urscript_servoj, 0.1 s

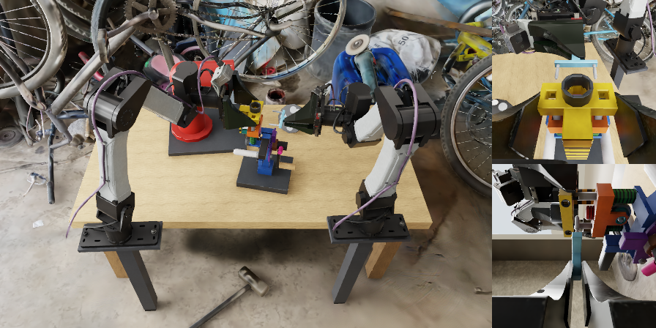R joints 7 87 23 62 -71 87, 239 -128 644, 20 98 -1, 0 -1 -100, 10. L joints -33 106 53 60 70 -6, 262 -33 657, -24 -97 4, -97 24 -2, 78. Camera -578 26 1402, 66 -3 -75, -4 -100 0
servoj([0.1179, 1.5201, 0.3944, 1.0774, -1.2475, 1.5179]) # right
rq_move(227) # right
servoj([-0.5814, 1.8453, 0.9185, 1.0480, 1.2294, -0.0986]) # left
rq_move(26) # left

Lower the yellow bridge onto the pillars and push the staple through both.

rq_move(255) # right
servoj([-0.5804, 1.8465, 0.9233, 1.0225, 1.2293, -0.0916]) # left
rq_move(145) # left
